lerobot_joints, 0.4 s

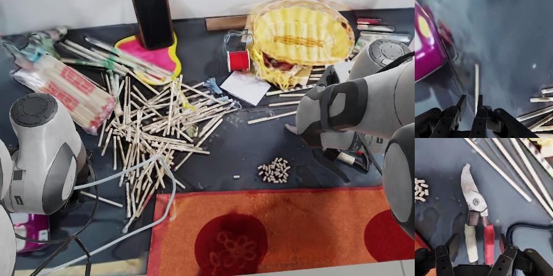R joints 16 14 -18 -147 11 160 -65, 442 -294 25, 0 0 -100, 78 -62 0, 72. L joints 23 7 -20 -157 13 161 -77, 376 267 22, -4 3 -100, 91 -41 -5, 23. Camera 30 29 1027, 41 -3 -91, -8 -100 0
{"right_j1.pos": 16.2, "right_j2.pos": 13.6, "right_j3.pos": -18.2, "right_j4.pos": -147.4, "right_j5.pos": 11.3, "right_j6.pos": 159.6, "right_j7.pos": -64.9, "right_grip.pos": 81, "left_j1.pos": 22.7, "left_j2.pos": 7.3, "left_j3.pos": -20.1, "left_j4.pos": -157.3, "left_j5.pos": 13.4, "left_j6.pos": 160.8, "left_j7.pos": -76.6, "left_grip.pos": 26}

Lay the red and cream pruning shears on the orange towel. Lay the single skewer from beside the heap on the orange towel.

{"right_j1.pos": 14.9, "right_j2.pos": 15.4, "right_j3.pos": -17.0, "right_j4.pos": -146.9, "right_j5.pos": 13.2, "right_j6.pos": 160.8, "right_j7.pos": -66.5, "right_grip.pos": 81, "left_j1.pos": 22.2, "left_j2.pos": 10.2, "left_j3.pos": -19.2, "left_j4.pos": -156.1, "left_j5.pos": 14.9, "left_j6.pos": 162.1, "left_j7.pos": -77.7, "left_grip.pos": 26}
